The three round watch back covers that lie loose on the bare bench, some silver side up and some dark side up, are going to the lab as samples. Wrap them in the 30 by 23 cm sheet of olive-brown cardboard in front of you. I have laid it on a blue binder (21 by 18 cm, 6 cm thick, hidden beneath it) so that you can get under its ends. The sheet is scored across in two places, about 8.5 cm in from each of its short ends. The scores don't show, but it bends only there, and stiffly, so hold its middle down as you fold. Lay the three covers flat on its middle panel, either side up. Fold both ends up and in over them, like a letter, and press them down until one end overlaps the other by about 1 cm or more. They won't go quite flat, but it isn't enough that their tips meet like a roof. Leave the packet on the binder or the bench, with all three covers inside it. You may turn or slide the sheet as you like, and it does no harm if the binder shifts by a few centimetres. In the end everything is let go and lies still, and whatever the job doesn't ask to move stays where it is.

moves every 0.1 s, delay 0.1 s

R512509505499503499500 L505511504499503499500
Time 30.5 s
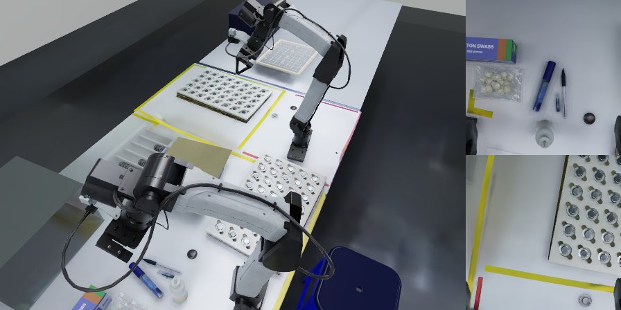C547 R511649506458589515534500594098 L447647328455588515534501594098

R524517510499506498500 L511522508499505498500
R543530517498511497490 L520542515497510496489
R554534520498513498490 L526550521497514496489
R560537523498514499489 L528556524496517497486
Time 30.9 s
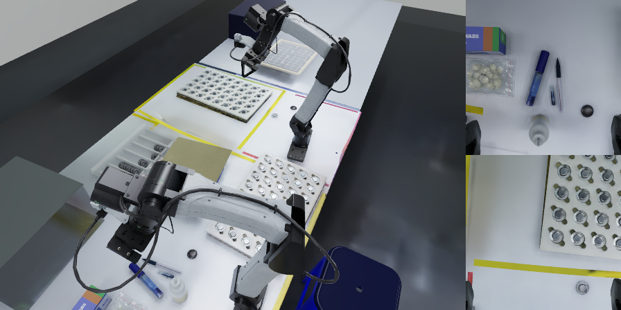C547 R523659512465592518547501588089 L453660333463591517541500591088

R559539523498513499494 L526557524496517498492
R557540524498512499490 L524558524496517498488
R555541523498510499493 L522557523496517498492
R554541524498509499490 L518557521497516499489
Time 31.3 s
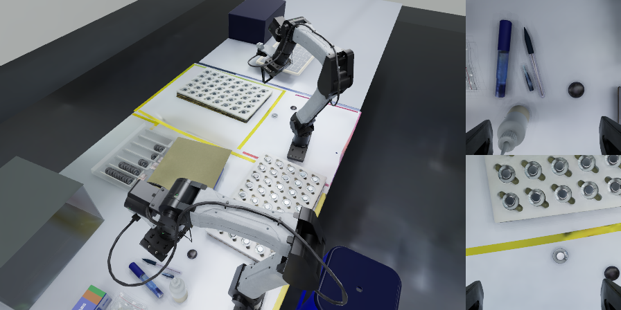C547 R543672520473594520565502576079 L463678339473595519556499583074

R554542524499509498493 L516557519497516499493
R548546523499509498490 L513555516498515499490
R543552523499509498493 L510553516498515500493
R534557520499509498491 L505545513499513500493
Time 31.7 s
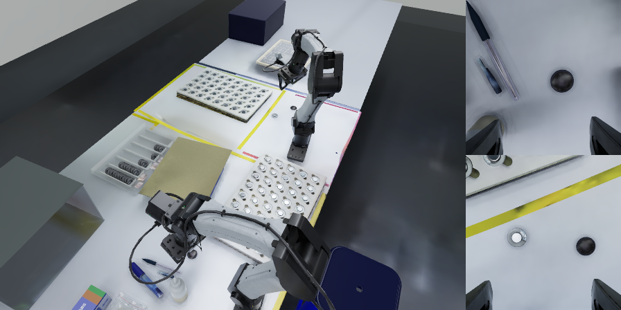C547 R565690528482596519579503561064 L471701345483597518570499572059

R529558519500510497494 L503539512499511500500
R520550516501509497494 L498521508500507501500
R515542515502508497500 L497509506501505502500
R509523513503506498500 L497501503501503502500
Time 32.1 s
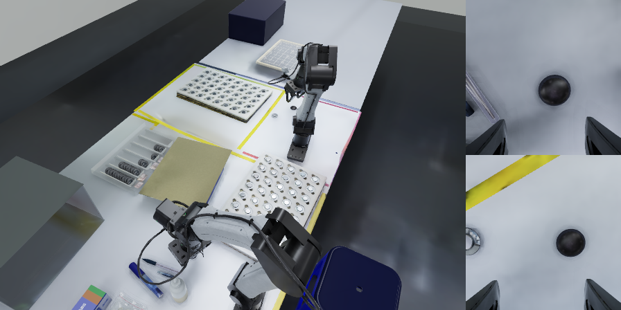C547 R572706530485597517584503554057 L472710347485597518575499566056

R506510509503504499500
R503501506503502499500 L503502499
L504502499
R500502497 L504502499
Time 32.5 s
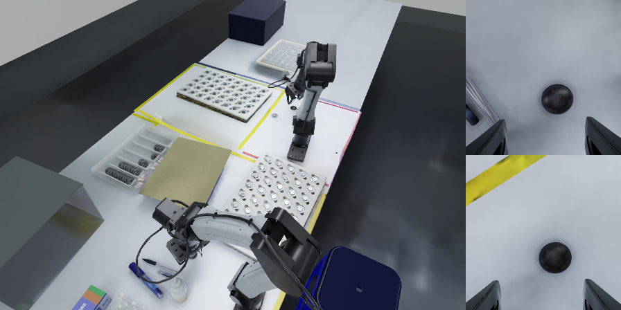C547 R574710534488597521586499551056 L471710348483597519576500565056

R500502495 L504502499
R500502495 L504501499
R500500496 L503501499
R500500497 L502500500
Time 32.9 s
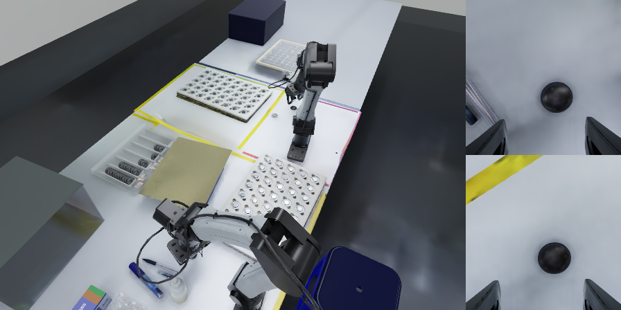C547 R574711534488597521586499551056 L471711347484597519576500565056

R500500497
hold
hold
hold
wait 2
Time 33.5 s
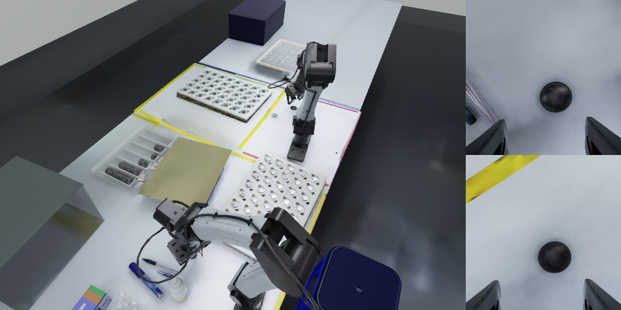C547 R574711534488597522586499551056 L471711347484597519576500565056

hold
R502509502 L501509503
R504519505 L502519506
R506528508 L503528507
R506531512 L500530509
R504523513 L494521508502498502500
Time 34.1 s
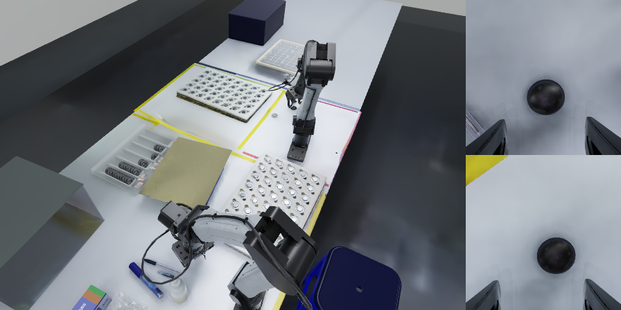C547 R575716532488598518587502549056 L474717348488598517578499563056

R502514513504498500500 L491513507502497504500
R500508512504498500500 L489507506502497504500
R500508509503498500500 L491506504501497503500
R499508506 L493506502501497502500
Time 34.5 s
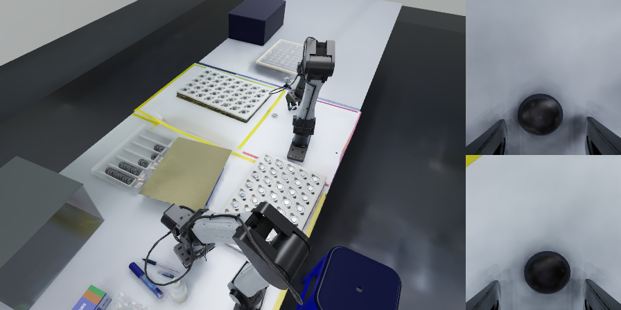C547 R576721534489597520588501548056 L474721350487597519578499563056

R499508504 L495506500
R499506504501498501487 L496505500500498501487
R499505504501498501487 L496504500500498501487
R499504503500498501493 L496503500500498501493
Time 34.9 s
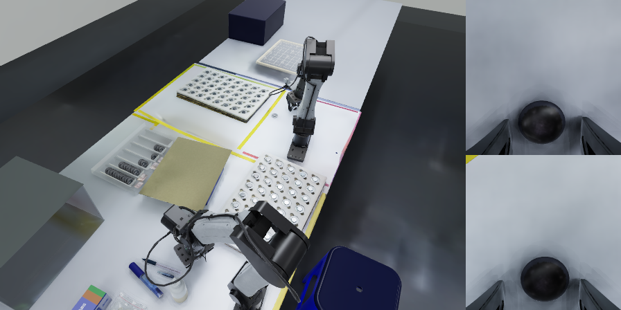C547 R576722535489597520588500548047 L473722350486597519578499563047

R498504503 L497503499
R498504503 L497503499
R498502503 L498503499
R498502503501498500481 L498503499499498500481
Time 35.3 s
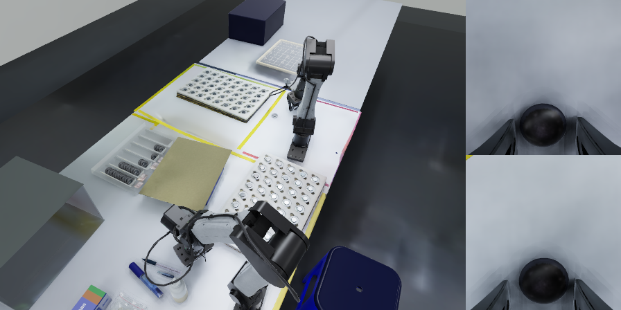C547 R576722535488597520587500549044 L473722350485597520578499563043

R498502502500499500481 L499503499499498500481
R499502501500499500490 L501502498499499499490
R500502500500500500495 L502503497499499499494
R500502500500499500495 L502503497498499499494
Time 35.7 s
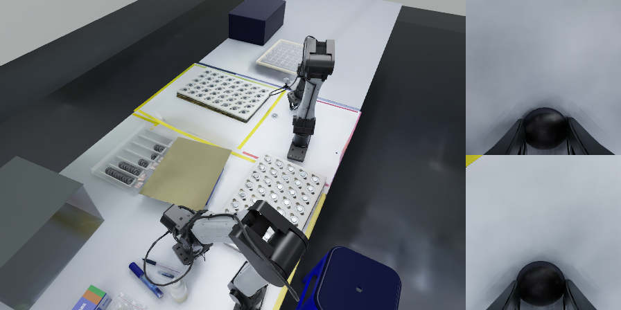C547 R576722536488597521587500549030 L472722351484597520577500564031

R500502500500499500495 L503503497499500499494
R500491500499500500505 L503492497499500499504
R499480500 L503480497
R499458500 L502459498
R500439501 L499438500
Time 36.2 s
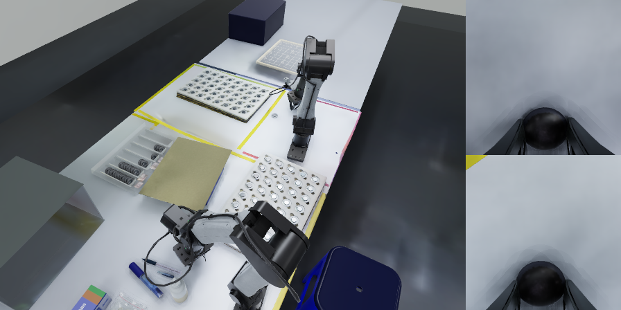C547 R576720536487597520587501550030 L473721350485597519577499564031

R500434499 L497433502
R499441493 L502439498
R498466486495500500500 L508465493497500497500
R497484484494500501500 L510482492496500496500
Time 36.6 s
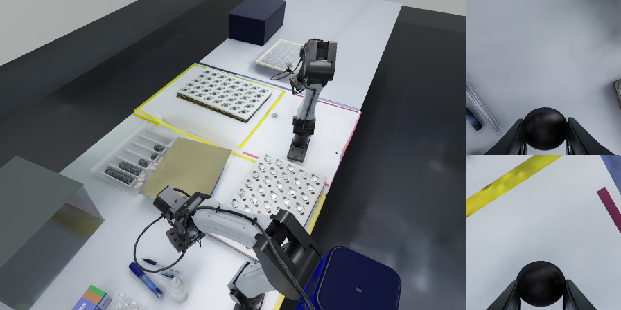C547 R577702540488596525587498550030 L470702352482596521577500564031

R498493486496500500500 L509492493497500497500
R499493491 L504492496
R499492496 L500491499
R500492497 L498490501
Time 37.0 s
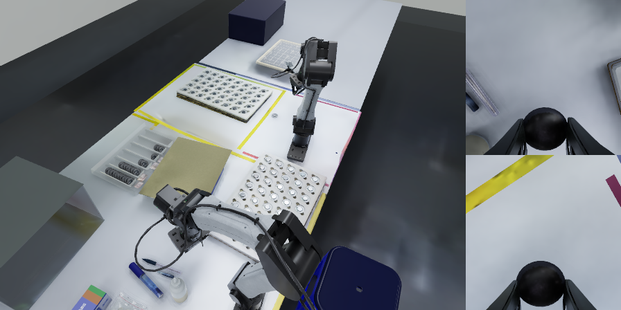C547 R576701537488597520587501550030 L473702350487597518577499564031

R500492498 L497490501
R500494500 L497492501
R500496501 L499496501
R501498502 L500499500
